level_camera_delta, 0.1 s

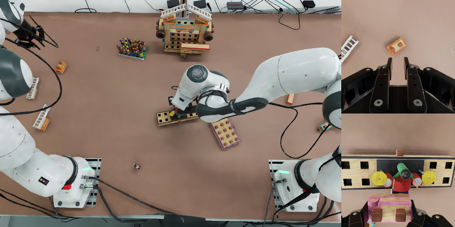R 43 961 387, -12 99 8, -97 -10 -21, 64. L -643 834 639, 0 100 8, 77 -5 63, 23. Camera 1044, -1 95 33, 100 1 0

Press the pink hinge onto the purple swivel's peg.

R492503504500501499460 L500500500500500500501
